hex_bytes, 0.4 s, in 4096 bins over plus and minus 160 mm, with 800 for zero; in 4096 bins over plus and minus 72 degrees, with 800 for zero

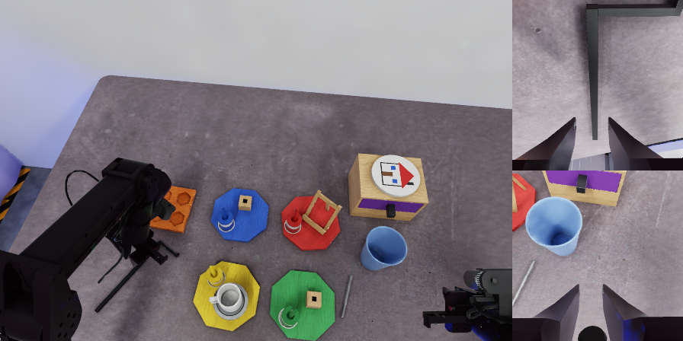R 326 581 103, 0 82 57, 100 -1 2, 20. L -284 727 203, -29 89 -36, 80 2 -60, 27. Camera 782, -1 86 51, 100 1 0

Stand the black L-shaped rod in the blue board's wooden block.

800800800800800800C3F8047FE867802800804B1F
